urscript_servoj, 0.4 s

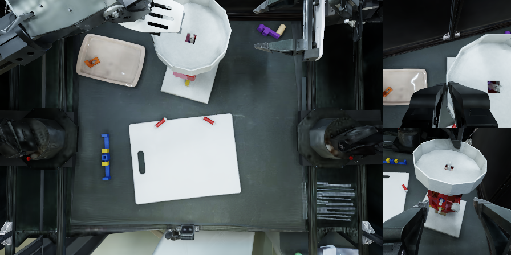R joints -66 -17 33 77 61 -105, 230 -151 301, 0 94 -34, 99 4 12, 61. L joints 25 12 -20 18 81 -52, 256 69 270, 38 -12 -92, -25 -97 2, 2. Camera 15 -8 701, 3 -1 -100, 0 -100 1
servoj([-1.1479, -0.3039, 0.5694, 1.3455, 1.0728, -1.8384]) # right
rq_move(2) # right
servoj([0.4419, 0.2037, -0.3537, 0.3161, 1.4185, -0.9061]) # left
rq_move(245) # left

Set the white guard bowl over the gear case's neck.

servoj([-1.1528, -0.2915, 0.5666, 1.3485, 1.0724, -1.8315]) # right
rq_move(0) # right
servoj([0.4416, 0.2167, -0.3554, 0.3134, 1.4232, -0.8973]) # left
rq_move(255) # left
